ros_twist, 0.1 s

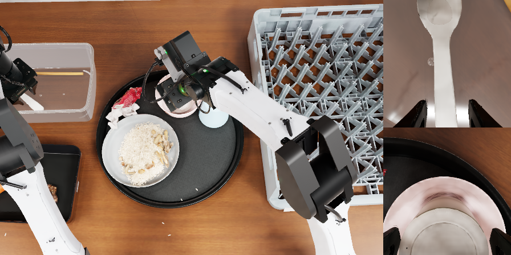R 444 66 80, 40 28 -87, 58 -82 0, 76. L 450 455 29, -1 0 -100, 75 -66 -1, 35. Camera 24 43 888, 36 -1 -93, -2 -100 0

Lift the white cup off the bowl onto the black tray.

right_twist: {linear: {x: 0.002, y: 0.002, z: 0.003}, angular: {x: 0.02, y: -0.02, z: 0.00}}
right_gripper: {position: 0.068}
left_twist: {linear: {x: 0.000, y: 0.000, z: 0.000}, angular: {x: 0.00, y: 0.00, z: 0.00}}
left_gripper: {position: 0.036}
